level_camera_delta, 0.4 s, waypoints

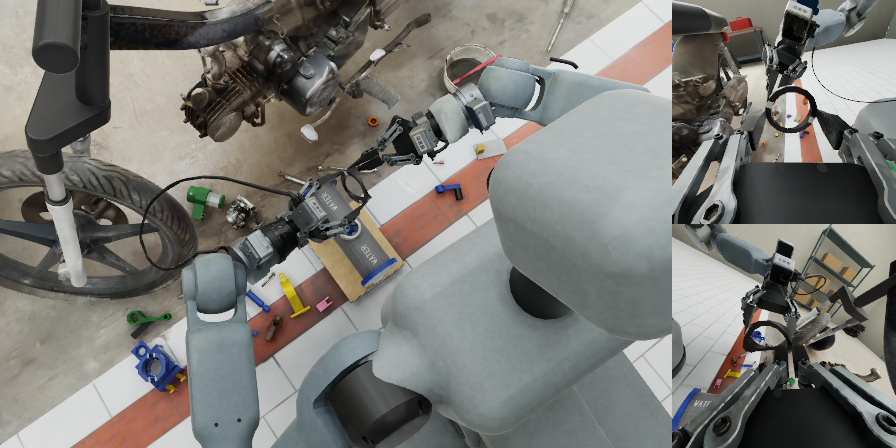R 32 892 332, -89 21 -41, -46 -50 73, 7. L 29 905 299, 74 26 62, 60 14 -79, 66. Camera 1376, 0 97 25, 100 0 0

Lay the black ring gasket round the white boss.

R500500500500500500513 L501498501500500500459
